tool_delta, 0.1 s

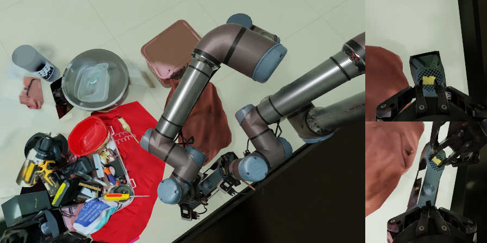R 77 894 -112, 39 91 -14, 73 -39 -56, 0. L 194 896 -12, -9 100 -3, 40 1 -92, 35. Camera 956, 0 97 24, 100 0 0

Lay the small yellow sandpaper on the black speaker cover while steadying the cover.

R500500500500500500501 L502500501500501500470
